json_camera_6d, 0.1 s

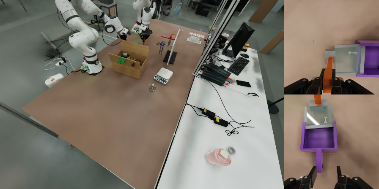R -172 -601 1404, 33 48 81, 34 75 -57, 45. L 22 -689 1448, -10 49 87, -93 26 -25, 15. Camera 868, 7 -59 -81
{"right": {"position": [-0.172, -0.601, 1.404], "rotation": [0.883, -0.462, -0.084, 0.335, 0.746, -0.575], "gripper": 0.045}, "left": {"position": [0.022, -0.689, 1.448], "rotation": [0.348, 0.834, -0.428, -0.932, 0.260, -0.251], "gripper": 0.015}}

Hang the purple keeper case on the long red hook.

{"right": {"position": [-0.170, -0.621, 1.414], "rotation": [0.877, -0.469, -0.108, 0.346, 0.770, -0.535], "gripper": 0.045}, "left": {"position": [0.022, -0.689, 1.448], "rotation": [0.349, 0.835, -0.426, -0.932, 0.261, -0.251], "gripper": 0.000}}
